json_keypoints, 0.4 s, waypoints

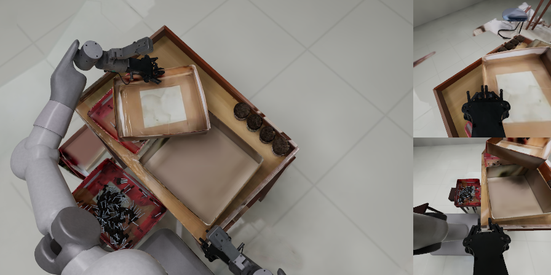R 247 19 141, -5 78 -63, 100 6 -1, 23. L 518 511 157, 65 -44 -62, -58 -82 -3, 3. Camera 173 -54 1351, 23 23 -95, 71 -70 0
{"right": {"points": [252.9, -74.5, 216.6, 225.1, 17.2, 141.3, 268.0, 19.8, 140.9]}, "left": {"points": [440.0, 563.5, 231.8, 511.6, 501.8, 157.0, 524.6, 520.2, 157.7]}}

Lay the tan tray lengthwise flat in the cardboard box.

{"right": {"points": [253.2, -74.5, 216.6, 224.7, 17.2, 141.3, 268.9, 19.9, 140.8]}, "left": {"points": [489.0, 410.1, 226.5, 530.5, 323.4, 154.0, 548.0, 332.9, 155.3]}}
